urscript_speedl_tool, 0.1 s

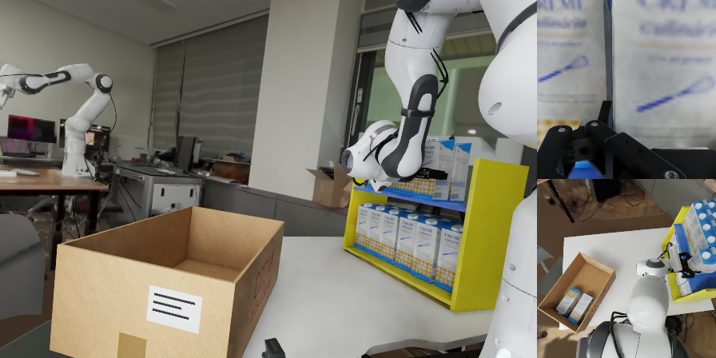R 544 -17 931, 94 1 35, 35 -1 -94, 87. Camera 359, 1 7 100, 99 -12 0

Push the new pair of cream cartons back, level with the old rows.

speedl(in_tool([-0.006, 0.000, -0.017, 0.00, 0.00, 0.00]), a=5)
rq_move(0)
